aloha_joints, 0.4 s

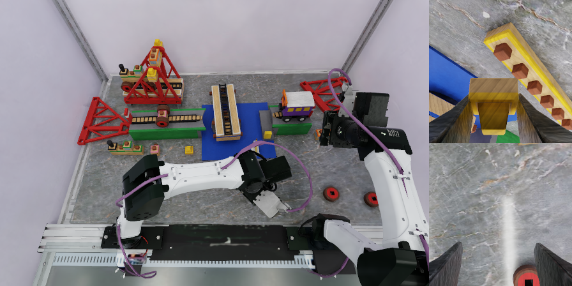R joints -7 61 60 -49 -1 -1, 269 -333 203, 65 -5 -76, -8 -100 -1, 55. L joints -73 114 93 -57 -10 65, 175 -71 90, 21 -13 -97, -65 72 -24, 31. Camera -110 4 850, 49 3 -87, 1 -100 -3
[-1.278, 1.996, 1.624, -1.000, -0.169, 1.134, 0.36, -0.118, 1.068, 1.052, -0.849, -0.018, -0.021, 0.63]

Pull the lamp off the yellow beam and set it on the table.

[-1.363, 2.203, 1.868, -1.145, -0.179, 1.460, 0.20, -0.118, 1.068, 1.052, -0.849, -0.021, -0.021, 0.64]
